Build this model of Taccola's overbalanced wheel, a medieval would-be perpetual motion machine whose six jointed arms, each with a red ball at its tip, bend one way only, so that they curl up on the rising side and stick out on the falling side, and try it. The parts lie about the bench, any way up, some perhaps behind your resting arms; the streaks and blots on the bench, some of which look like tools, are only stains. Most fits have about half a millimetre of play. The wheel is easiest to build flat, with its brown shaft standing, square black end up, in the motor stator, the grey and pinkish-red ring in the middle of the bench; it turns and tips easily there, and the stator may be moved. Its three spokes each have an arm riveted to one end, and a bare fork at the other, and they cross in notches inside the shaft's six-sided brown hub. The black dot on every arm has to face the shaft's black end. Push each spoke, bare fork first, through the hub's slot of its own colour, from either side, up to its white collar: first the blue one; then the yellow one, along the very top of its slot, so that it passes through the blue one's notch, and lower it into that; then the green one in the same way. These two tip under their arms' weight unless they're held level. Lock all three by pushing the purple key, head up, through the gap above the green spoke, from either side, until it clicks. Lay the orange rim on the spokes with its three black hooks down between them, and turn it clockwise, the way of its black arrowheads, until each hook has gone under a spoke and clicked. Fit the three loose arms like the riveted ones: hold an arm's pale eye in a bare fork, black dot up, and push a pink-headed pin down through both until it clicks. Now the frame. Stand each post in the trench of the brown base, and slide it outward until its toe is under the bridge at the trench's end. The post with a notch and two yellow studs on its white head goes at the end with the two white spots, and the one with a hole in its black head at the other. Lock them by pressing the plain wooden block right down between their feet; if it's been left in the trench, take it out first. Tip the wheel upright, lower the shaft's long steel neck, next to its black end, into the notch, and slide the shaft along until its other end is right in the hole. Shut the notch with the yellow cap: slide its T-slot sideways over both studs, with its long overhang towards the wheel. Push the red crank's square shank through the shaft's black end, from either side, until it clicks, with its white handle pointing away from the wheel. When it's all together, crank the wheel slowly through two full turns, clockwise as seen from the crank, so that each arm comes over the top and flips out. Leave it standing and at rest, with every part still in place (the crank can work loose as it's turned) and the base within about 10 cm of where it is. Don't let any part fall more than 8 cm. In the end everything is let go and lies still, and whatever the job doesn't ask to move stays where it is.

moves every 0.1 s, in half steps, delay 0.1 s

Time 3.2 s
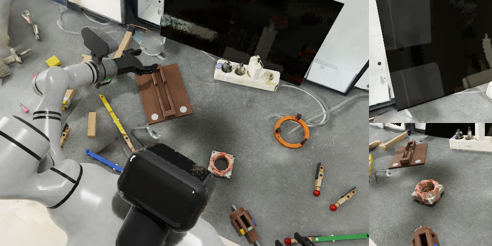C568 R565729259464565566593518533051e567640175 L475721391559558556569499428066e426682292

R485504463495490503500
R488504470495490503500
R495504482496494502500
R495502487496492502500
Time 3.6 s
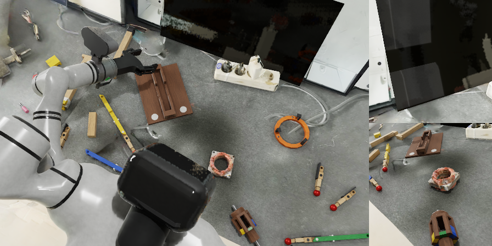C568 R562730252457567561589521539051e568639175 L475721391559558556569499428066e426682292

R493502483496490502500
R495502482496490500500
R494502485495490503500
R495502487495490503500
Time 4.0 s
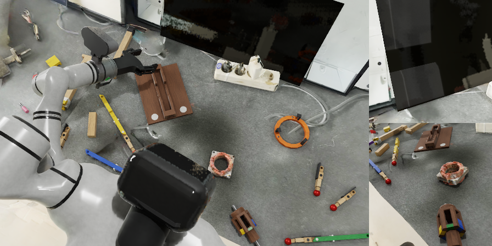C568 R561730249453568556587524544051e570638177 L475721391559558556569499428066e426682292

R496502488496490502500
R495502487496490502500
R498502492498494501500
hold
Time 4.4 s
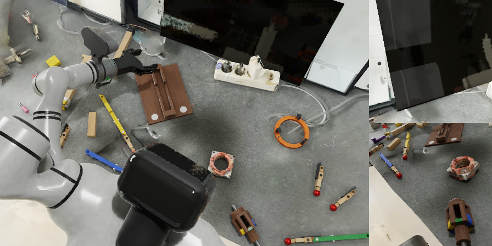C568 R560730247448568552583526549051e573638178 L475721391559558556569499428066e426682292

hold
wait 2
R489520517
R477540537
R478536539
